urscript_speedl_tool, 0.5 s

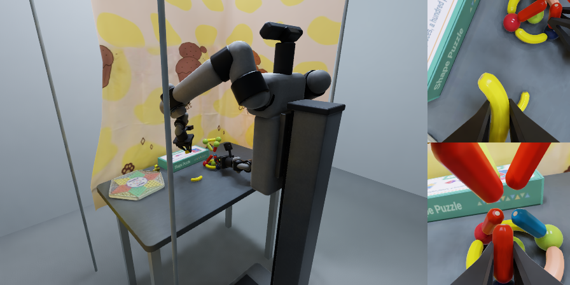R 18 554 1214, -71 18 68, 70 16 69, 17. L -136 463 1139, 27 91 30, 93 -16 -34, 17. Camera 607, 0 34 94, 100 0 0

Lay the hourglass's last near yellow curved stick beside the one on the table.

speedl(in_tool([0.000, 0.000, 0.000, 0.00, 0.00, 0.00]), a=5) # right
rq_move(255) # right
speedl(in_tool([-0.086, -0.043, 0.166, 0.05, -0.04, 0.03]), a=5) # left
rq_move(255) # left
